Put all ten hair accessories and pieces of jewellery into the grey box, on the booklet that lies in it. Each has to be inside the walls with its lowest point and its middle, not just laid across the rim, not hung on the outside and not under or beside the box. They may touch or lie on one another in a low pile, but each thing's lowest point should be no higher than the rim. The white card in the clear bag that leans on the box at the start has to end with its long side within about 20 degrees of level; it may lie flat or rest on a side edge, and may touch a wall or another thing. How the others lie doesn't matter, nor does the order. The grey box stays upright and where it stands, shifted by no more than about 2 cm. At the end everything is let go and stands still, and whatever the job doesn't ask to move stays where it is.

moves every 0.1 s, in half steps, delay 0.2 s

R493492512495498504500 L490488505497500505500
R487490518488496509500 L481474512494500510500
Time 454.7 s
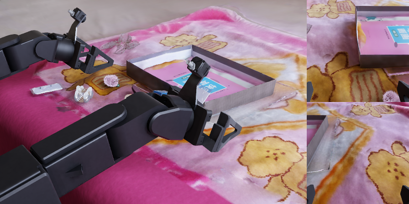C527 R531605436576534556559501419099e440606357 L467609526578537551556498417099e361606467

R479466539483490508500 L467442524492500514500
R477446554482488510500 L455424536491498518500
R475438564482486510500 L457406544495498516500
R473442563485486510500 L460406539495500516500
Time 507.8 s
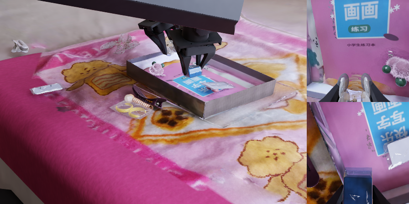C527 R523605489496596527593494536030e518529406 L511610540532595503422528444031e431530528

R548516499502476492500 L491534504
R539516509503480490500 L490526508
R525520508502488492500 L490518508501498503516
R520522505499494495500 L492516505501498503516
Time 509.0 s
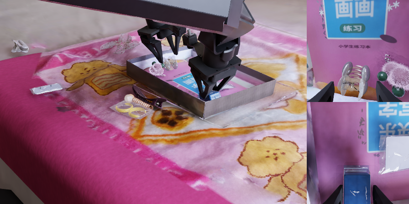C527 R532618488496596528582487556044e515532413 L508609541529596504426525438053e428531529

R500496504 L459476536490468494500
R501478505 L448490539485464491500
R501464505 L433508553486462496500
R487440511503500502496 L438508549486464496500
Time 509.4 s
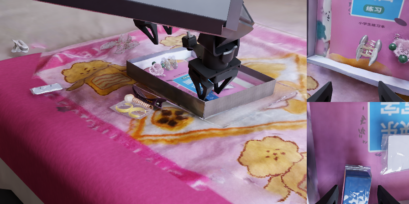C527 R532618487496596528582488555044e515532413 L503603548532595506439525425054e418532535

R471422513 L449502542489468495500
R486424512 L463500527490478497500
R471444513506500501500 L463502527492478498500
R448464516503504507500 L462502528490474497500
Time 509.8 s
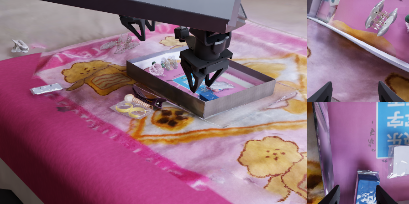C527 R526610489494596527583490555041e517530410 L493604557532594507459521411054e406535540

R433472513502500508500 L456504534490476497500
R431480514503500507500 L453504539490474497500
R428490510502502508500e501524487 L454502538490472497500
R423496507501500510500e498530487 L457502532490474497500
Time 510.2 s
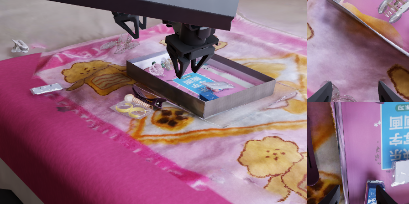C527 R516605492492595529585491553041e517530408 L488604562533594508473518405054e400536542

R422498509503502511500 L456502534490474497500
R423496512503502511500 L454502538490472497500
R423494514503500511500 L455502536490474497500e455518505
R432510512502500508500 L447502541489470495500e450520502
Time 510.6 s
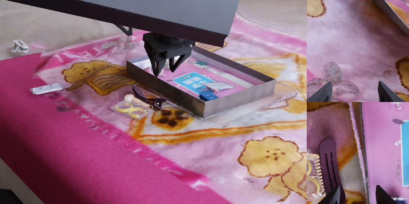C527 R501606494487595529587497549041e516536408 L481604569534594510492513401054e393538543

R432518515502498508500 L444502546488464493500
R449518511501496505500 L440504548487464494500
R470510507 L445504544489470495500
R493504503 L456506534490476497500
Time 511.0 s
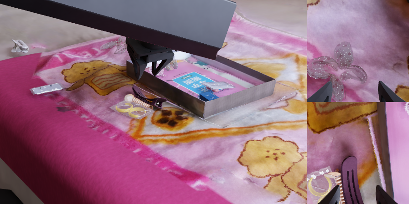C527 R492610495483594530587501549041e515539408 L474604575535593511512507401054e387541543

R495500504 L469506524494484499500
R495500504 L471510520497486498500
R495498504 L473512521495486497500
R493498503 L469516521494486499500
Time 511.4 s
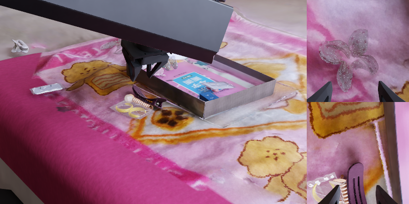C527 R492610495483594530587500549041e515541409 L470605579536593512522504403054e383541543

R493498503 L470512522496486500500
R495498504 L472510523496488500500
R495498504 L474508519496490500500
R493498503 L475512518496492500500
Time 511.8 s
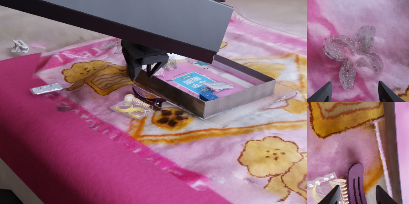C527 R492610495483594530587500549041e515541409 L468607580536593512527502404054e382542543

R493498503 L480516514497494498500
R495498504 L479518515497492501500
R495498504 L481512512497494501500
R495498504 L486506508
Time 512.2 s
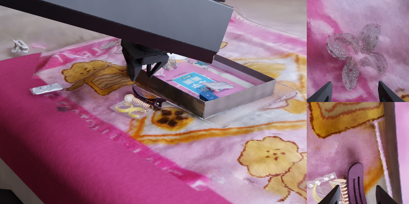C527 R492610495483594530587500549041e515541409 L467609582536593512529501404054e382543543

R493498503 L487506506
R493498503 L487506506
R496498502 L487504506
R496498502 L487504506
R496498502 L487504506
R496498502 L487504506
L487504506
L487504506
L489502507
L490498508
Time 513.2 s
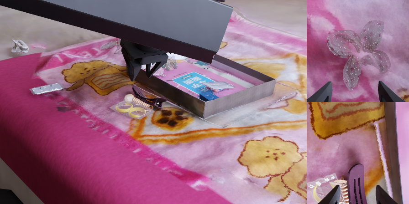C527 R491610496482594530587500549041e515541409 L466610582536593511529500404054e381543543

L494498506
L497500505
L497500505
L497500505
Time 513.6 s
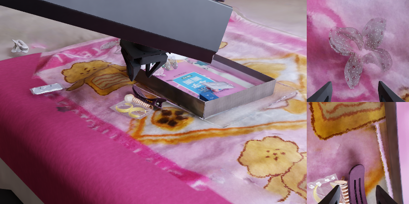C527 R491610496483594530587500549041e515541409 L465610582536593512530500405054e381543543

L498498503
hold
hold
hold
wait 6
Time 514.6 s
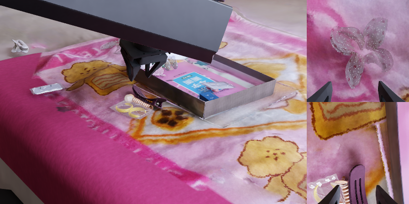C527 R491610496482594530587500549041e515541409 L465610583536593512531500405054e381543543

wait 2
R497516505500508500500 L505516503500508500500
R494530510498516499500 L510534503500514500500
R487542506497510501500 L505548508500508504500
R488546497 L512546496501506505500
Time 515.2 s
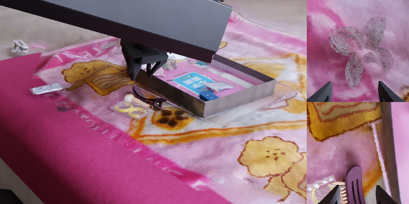C527 R492611498486594532590499544041e514542410 L464612584538592509527499404054e382543543

R502540497 L515538490502506504500
R512532496498506499500 L510530492501506503500
R509528496 L507528492
R503526495 L508526491
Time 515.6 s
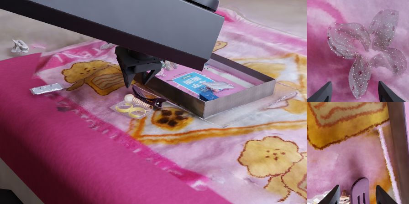C527 R489617498485594532590500543041e512545411 L464619585537592508525499403054e386545542

R506526494 L510526487
R508524495 L508524486
R506524494 L508524486
R505524496 L507524488
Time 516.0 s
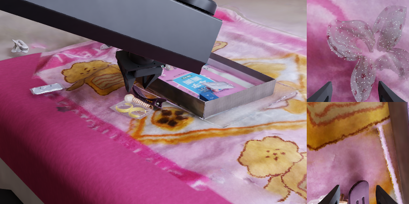C527 R489619498485594532590499543041e512546412 L465620585538592508525499403054e387546542

R505520496 L510520487
R506516494 L509516485
R506514494497502501495 L508512486502504504495
R506514494497502501495 L508512486502504504495
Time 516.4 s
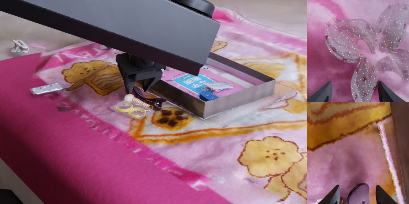C527 R489621498485594532590500543041e511547412 L465622586538592509525499403054e388546541

R506514494497502501494 L509512485501506503494
R506514494497502501494 L508514484501506503494
R503512495497502501494 L509512485501506503494
R503512495499502502494 L508512484501506503494
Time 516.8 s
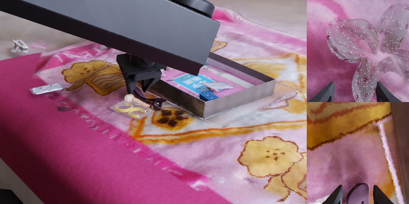C527 R490621498485594532590500543031e511547412 L465622586538592509526499403045e388546541

R503512495499502502494 L507512485502504504494
R504512493497502501494 L508512486502504504494
R504512493497502501494 L508514484501506503494
R504512493497502501495 L509514482501508503494
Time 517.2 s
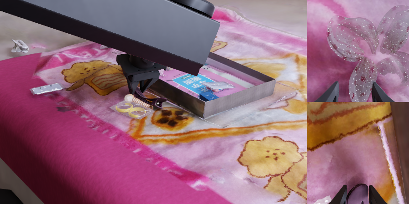C527 R489621498485594532590500543024e511547412 L465622586538592510527499404036e388546541

R503512495499502502494 L509514482501506503494
R505512496500502500494 L508514484500506504494
R504512493497502501495 L508514484500506504494
R504512493497502501494 L507512485502504504494
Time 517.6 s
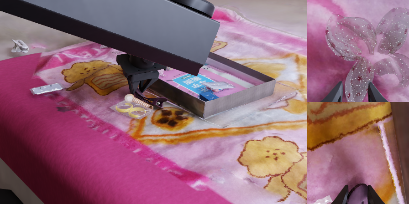C527 R489621498485593532590500543016e511547412 L465622586538592509525499403027e388546541

R505510496497504501495 L508510486502504504494
R505512496497504501495 L509512482501506503494
R503510495499502502495 L508512484501506503494
R503510495499502502495 L506512483501506503494
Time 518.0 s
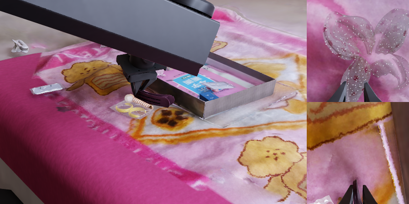C527 R490621498485594532590499543010e511547412 L465622586538592510526499404017e389546541

R504512493499502502495 L505512484500506504495
R506512494 L506512483500506504495
R506512494 L507512485501506503495
R507512492 L509512485501506503495
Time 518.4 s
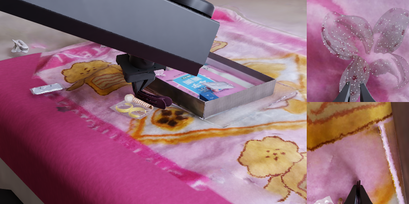C527 R489621498485594532590500543002e511547412 L465622586538592509526499403007e389546541

R506512494 L507512485502504504495
R507512492497504501507 L507512485502504504495
R507512492 L507512485501506503495
R504512493 L505514484500506504507
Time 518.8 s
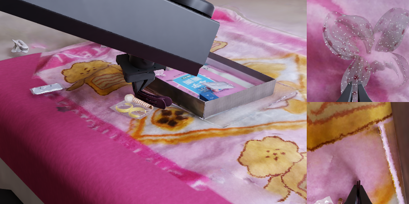C527 R489621498485594532590500543002e511547412 L465622586538592510526499403006e389546541

R504512493 L504512486500504504500
R504510493 L506512487501504503500
R504512493 L507512485501506503500
R504510493 L507512485501506503540
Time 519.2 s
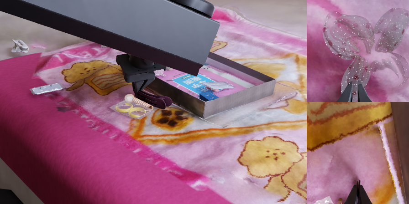C527 R489621498485594532590500543002e511547412 L465622586538592509525499403006e389546541

R504512493 L504512486501504505540
R504510493 L505510489501504505529
R504512493 L507510485501506503510
R504512493 L507510485501502505500
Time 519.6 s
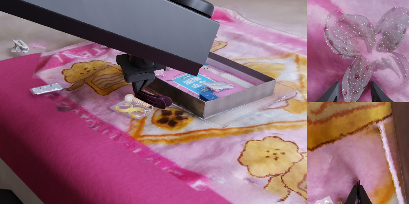C527 R489621498485594532590500543002e511547412 L465622586538592509526499403044e389546541

R504510493 L506512487499498509500
R504512493 L510512483498500511500
R504512493 L516510482498498508500
R504512493 L519510481
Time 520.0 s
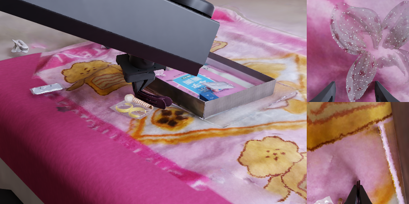C527 R489621498485594532590500543002e511547412 L463623586533594510529500404046e389546541

R504512493 L515506483
R504512493 L512506484
R504510493 L514506485
R504510493 L514504485
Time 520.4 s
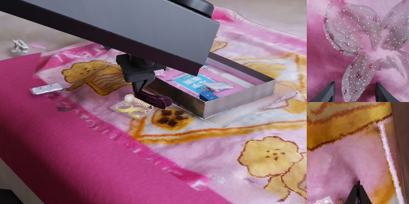C527 R489621498485594532590500543002e511547412 L464624586531594510530500405046e390547541

R504510493 L514504485
R504510493 L512506484
R504510493 L514506485
R504510493 L514506485
R504510493 L514504485
R504510493 L512506484
R504510493 L512506484
R504510493 L514504485
R503510495 L513504487
R504510493 L514504485
R504510493 L513506487499504502495
R504510493 L512506488499506502495
R504510493 L511504490500504500491
R504510493 L512504491500504500491
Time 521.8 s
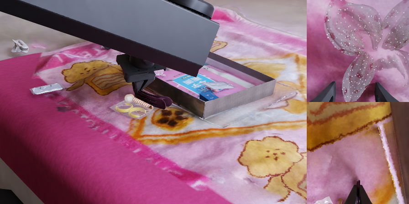C527 R489621498485593532590500543002e511547412 L464624586531594510530500405040e390547541

R504510493 L512506488499504502491
R504510493 L512504491501504503491
R504510493 L513504489502504501491
R504510493 L514504488502504501491
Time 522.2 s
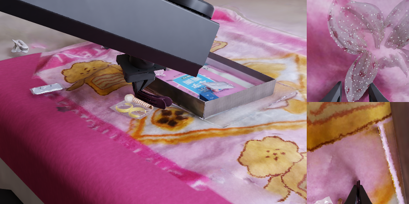C527 R489621498485593532590500543002e511547412 L463624586531594510530500405025e390546541

R504510493 L514504485499504502491
R504510493 L514506485499506502491
R504510493 L517504484500506500493
R504510493 L516504486502504501494
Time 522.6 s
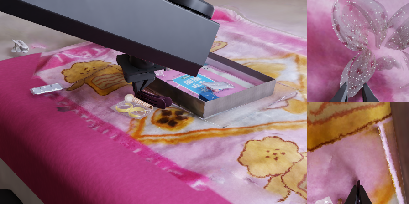C527 R489621498485593532590500543002e511547412 L463624586531595509530500405013e390546541

R504510493 L516504486502504501495
R504510493 L515506483499506502495
R504510493 L516506482499506502500
R504510493 L517504484
